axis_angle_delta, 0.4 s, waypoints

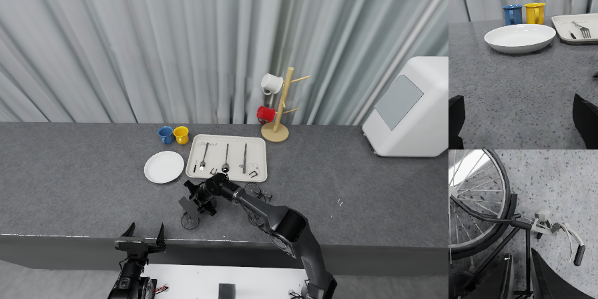R 288 140 24, 7 48 -87, 60 68 42, 14. L 181 293 47, 98 1 -20, -1 -99 -12, 100. Camera -82 6 804, 65 1 -76, 1 -100 0

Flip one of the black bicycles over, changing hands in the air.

right position: -0.1 0.3 0.5; rotation: 1.00 -0.06 -0.07 0.6; gripper: 0.0
